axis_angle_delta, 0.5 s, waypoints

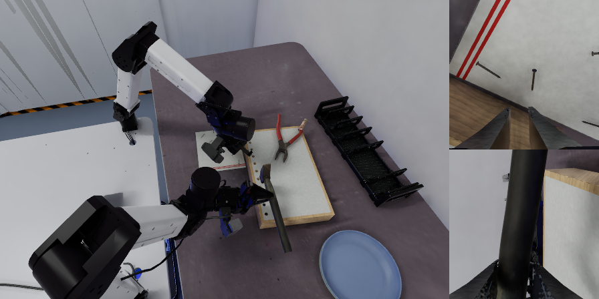R 378 -149 134, 98 -9 -20, -19 10 -98, 21. L 357 75 46, 30 10 -95, -45 89 -5, 12. Camera 209 -374 719, 13 55 -82, 97 -23 0

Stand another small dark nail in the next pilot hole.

right position: 0.0 0.0 0.0; gripper: 0.0
left position: -0.5 0.5 -1.5; rotation: 0.79 -0.01 -0.61 5.4
